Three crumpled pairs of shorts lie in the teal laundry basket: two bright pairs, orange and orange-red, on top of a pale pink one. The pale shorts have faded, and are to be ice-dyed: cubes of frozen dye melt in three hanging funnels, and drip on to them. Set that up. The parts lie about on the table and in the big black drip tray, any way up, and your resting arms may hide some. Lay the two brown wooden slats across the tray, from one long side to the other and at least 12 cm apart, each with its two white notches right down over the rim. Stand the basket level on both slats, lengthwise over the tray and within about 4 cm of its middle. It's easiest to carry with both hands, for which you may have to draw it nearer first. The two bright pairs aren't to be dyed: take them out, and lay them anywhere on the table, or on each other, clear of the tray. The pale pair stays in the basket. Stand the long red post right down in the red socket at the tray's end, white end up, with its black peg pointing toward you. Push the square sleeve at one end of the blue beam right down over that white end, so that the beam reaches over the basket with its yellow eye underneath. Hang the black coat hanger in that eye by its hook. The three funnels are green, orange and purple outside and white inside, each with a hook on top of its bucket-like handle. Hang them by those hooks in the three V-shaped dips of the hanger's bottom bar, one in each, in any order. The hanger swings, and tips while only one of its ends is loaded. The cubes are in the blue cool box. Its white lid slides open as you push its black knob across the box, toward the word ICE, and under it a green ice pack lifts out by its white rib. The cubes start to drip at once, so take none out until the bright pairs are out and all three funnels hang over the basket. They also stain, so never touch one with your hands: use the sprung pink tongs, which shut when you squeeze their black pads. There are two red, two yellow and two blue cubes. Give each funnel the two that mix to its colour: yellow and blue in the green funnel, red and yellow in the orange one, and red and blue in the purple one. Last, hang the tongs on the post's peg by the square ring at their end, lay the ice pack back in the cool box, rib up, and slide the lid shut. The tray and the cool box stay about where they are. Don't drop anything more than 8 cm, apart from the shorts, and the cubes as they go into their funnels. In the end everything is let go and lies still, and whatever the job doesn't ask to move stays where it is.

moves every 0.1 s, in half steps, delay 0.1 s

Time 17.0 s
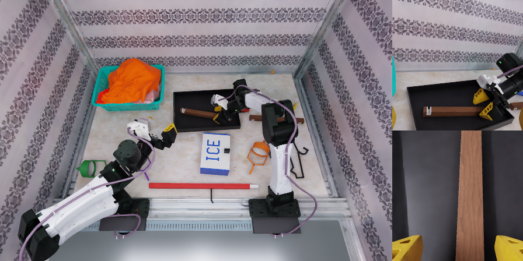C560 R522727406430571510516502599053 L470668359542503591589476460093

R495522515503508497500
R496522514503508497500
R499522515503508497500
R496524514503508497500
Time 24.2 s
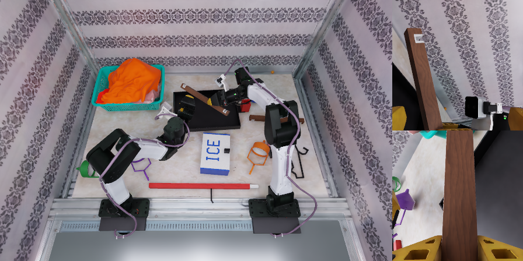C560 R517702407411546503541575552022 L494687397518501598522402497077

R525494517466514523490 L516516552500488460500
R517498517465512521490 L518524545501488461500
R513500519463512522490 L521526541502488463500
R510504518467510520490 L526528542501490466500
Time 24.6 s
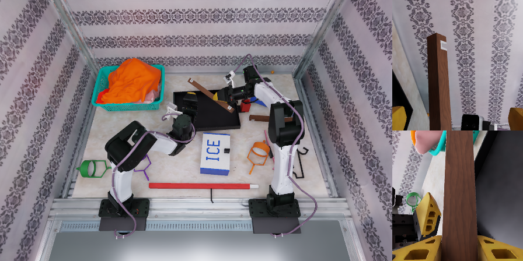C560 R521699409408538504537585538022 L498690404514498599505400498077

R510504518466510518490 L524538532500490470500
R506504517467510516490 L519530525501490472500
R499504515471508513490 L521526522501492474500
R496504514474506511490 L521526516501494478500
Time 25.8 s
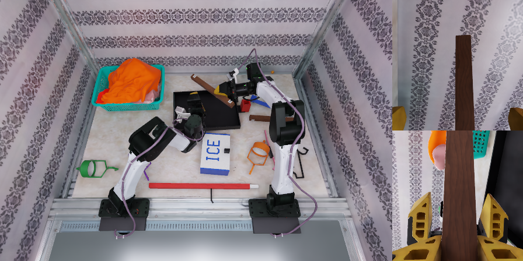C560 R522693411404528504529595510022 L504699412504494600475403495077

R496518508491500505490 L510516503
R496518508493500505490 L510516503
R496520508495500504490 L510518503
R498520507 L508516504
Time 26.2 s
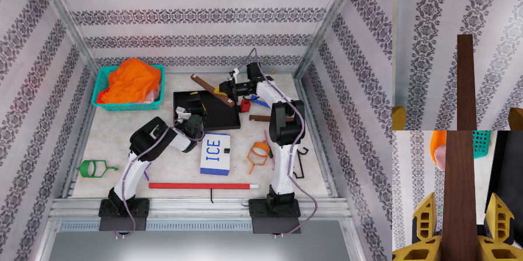C560 R522693411404527504528596508022 L504700412504493600474404495077

R498520507 L504512501
R499516504 L503508501
R498508501 L503506501
L503506501
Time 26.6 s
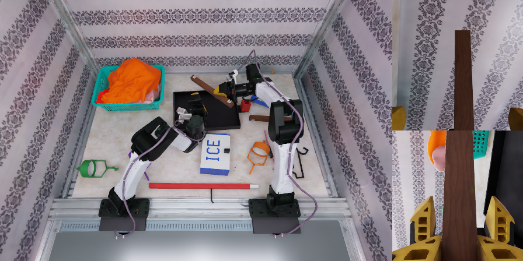C560 R521695412404526503527596506022 L505700412504494600474404495077

L500506500
L500506500
L500506500
L500506500
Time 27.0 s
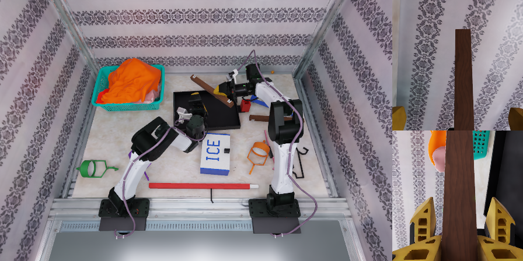C560 R521695413404526503526596507022 L505700412504494600474404495077

L500504500
hold
hold
hold
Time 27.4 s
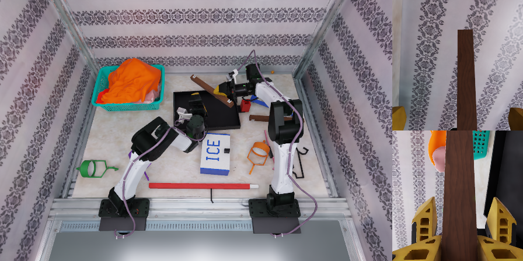C560 R521695413404526503526596507022 L505701412504495600475403496077

hold
L508504516497504503500
L516506533496506506500
L514498550497506503500
L513492559499506503500
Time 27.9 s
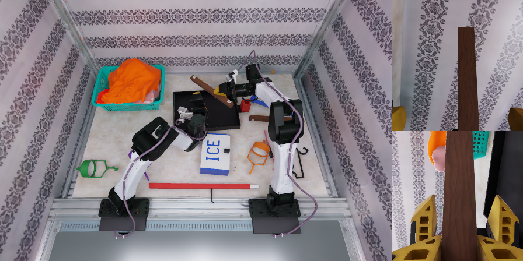C560 R521696412404526503526596506022 L508701415505496600476403497077

L501492561
L497492558500502500500
L498498549
L501500544
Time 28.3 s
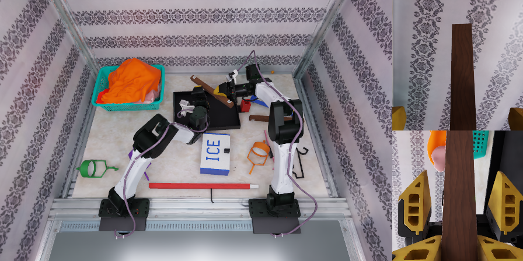C560 R521696412404526503526596506022 L508699422504495600475403496077

L500502542
L496500542
L494500536
L490494538502502499500
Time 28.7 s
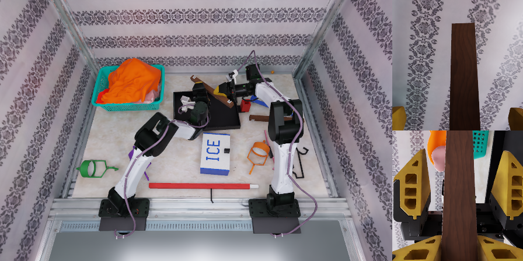C560 R521696412404526503526596506022 L509699427504495600475403497077

L489488540505500496500
L491488533
L489492523
L492498513
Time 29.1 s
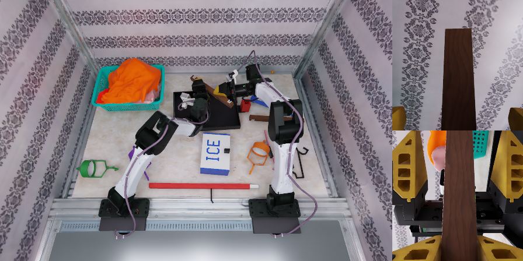C560 R521696412404526503526596506022 L508697431503494600474404495077

L493498511
L493498511
L493498511
L495498510
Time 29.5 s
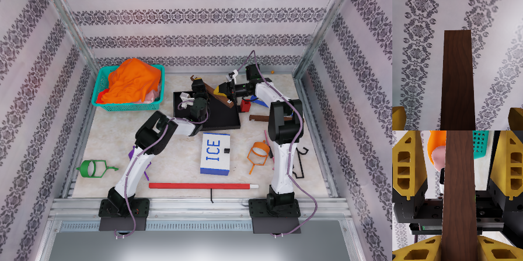C560 R521696412404526503526596506022 L508697432503494600474404495077

L496498508
hold
hold
hold
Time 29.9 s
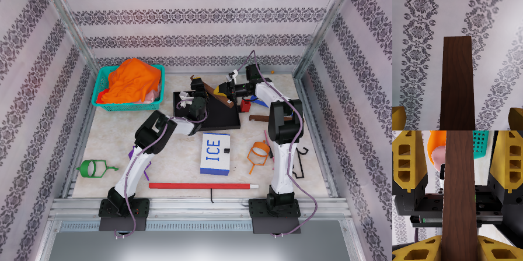C560 R521696412404526503526596506022 L507698433504494600474404495077

hold
hold
L500500500500500500460
L500500500500500500460
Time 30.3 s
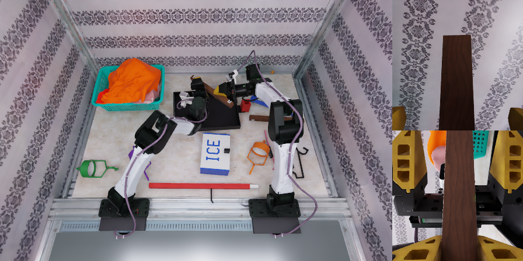C560 R521696412404526503526596506022 L507697433504494600474404495058

L500500500500500500460
L500500500500500500463
L500500500500500500472
L500500500500500500479
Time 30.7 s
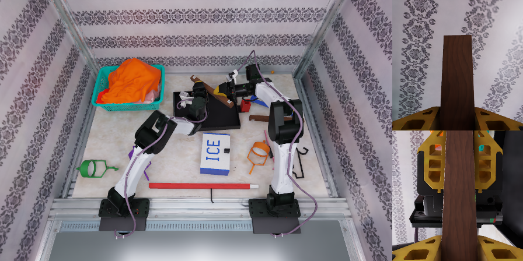C560 R521696412404526503526596506022 L507697433504494600474404495022

L500498500501500502479
R502498499500500500522 L500498500501500502479
R500498500500500500522 L500500500
R500498500500500500519
L500496500
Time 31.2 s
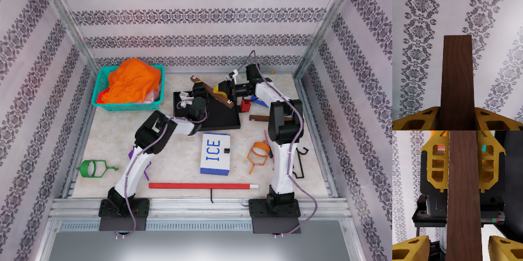C560 R521695412404526503526596506043 L507698433504494600474404495022

R515502488496498499500 L500492500
R527500475494494500500 L500492500
R547492477494494502500 L500492500
R563480486 L500492500
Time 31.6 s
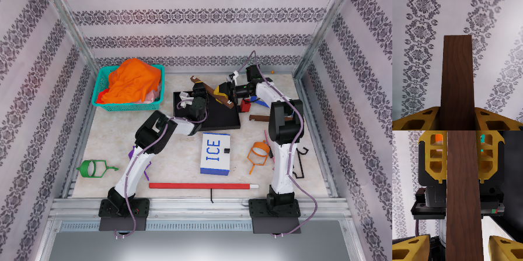C560 R523696410404527501527596505043 L507699433504494600475403495022

R565478498501500502500 L507502502496500512490
R559492500497500499500 L515512505492502526490
R554502498497500497500 L524524506485504541490
R556508495495502493500 L533528509484506550490
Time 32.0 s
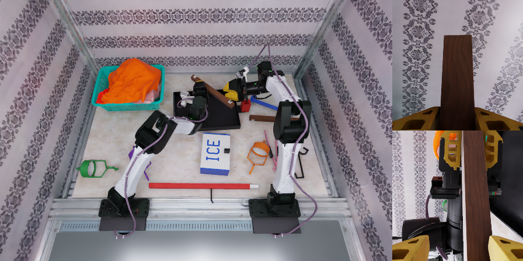C560 R534687410404528504528595512043 L509699434505496600483402497022

R563512492496508489500 L536522511485508552490
R571506492500514481500 L538520510483508553490
R556504495500512483500 L529526504485506541490
R552482479505516479500 L521532505485506541490
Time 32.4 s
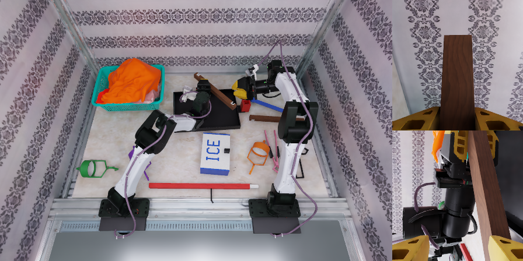C560 R544686410406532510533594511043 L512699437508503600505400503022

R550468467508518476500 L515536505483506542490
R544474467509518478500 L514534504486506537490
R548468472512522474500 L508534506484508540490
R549474470511524473500 L501538508481508543490
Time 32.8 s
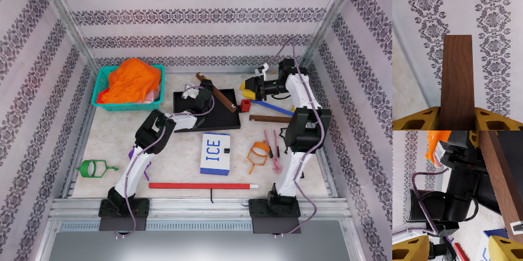C560 R550677402410539519542589515043 L514702437510511599522403508022

R541490477506522476500 L496534508483506536490
R537482472509522478500 L485532512483504536490
R533480467511522477500 L477532512482504538490
R529486473507520478500 L479526512484504533490
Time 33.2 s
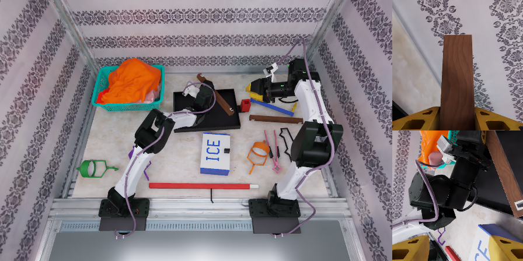C560 R554671393416547528552584516043 L513706438511521597540409515022

R527476469509522478500 L476524511485504535490
R524476466511522477500 L473522507484506538490
R523488469508522480500 L477516506484506533490
R520480465512522479500 L472512506484506533490
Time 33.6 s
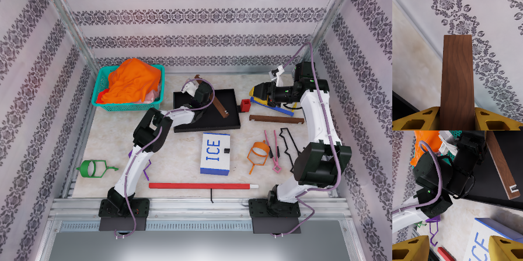C560 R556664383423552537561577519043 L509711440510531594555419521022

R517476464513522476500 L469506507483508536490
R516482473512520479500 L472498504487506530490
R514480467513522478500 L472490504488508532490
R509484461513524478500 L469482503486508533490
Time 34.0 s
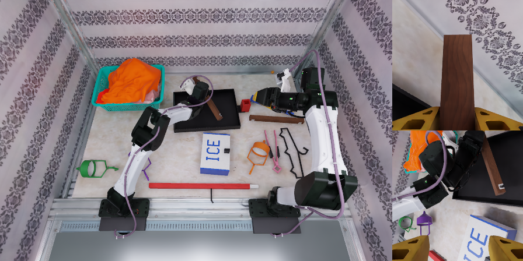C560 R557658374431554548569569522043 L505716441509541591568431525022

R509492471510522480500 L475472502490508527490
R515486469515526478500 L473464501490508531490
R522488467517530475500 L470460500489510534490
R525496470515532478500 L469454496488514538490
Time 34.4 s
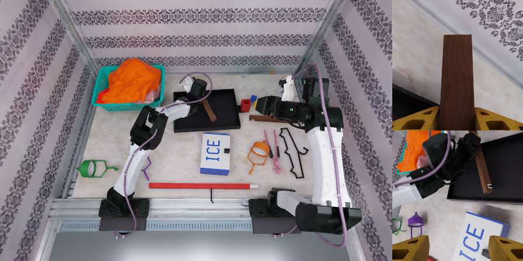C560 R556654365438556556576561523043 L502717441507549587578443526022

R529492481516532479500 L468452494488514538490
R528500507508528487500 L468456488487516541490
R525508527501522491500 L469452484485516541490
R522510537498518494500 L472452480484518540490
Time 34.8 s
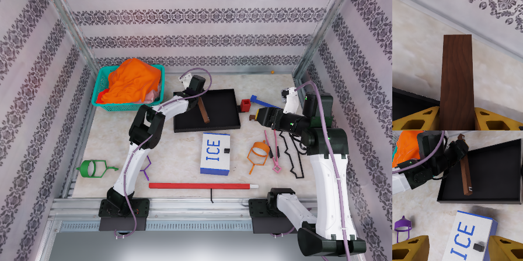C560 R557652356449555566583551521043 L498718440503559581591464522022

R517510534499514496500 L471454478484518540490
R514508533499512498500 L470462475484520540490
R512508534497512499500 L469470473484520540490
R509504531499510498500 L471482472483518536490
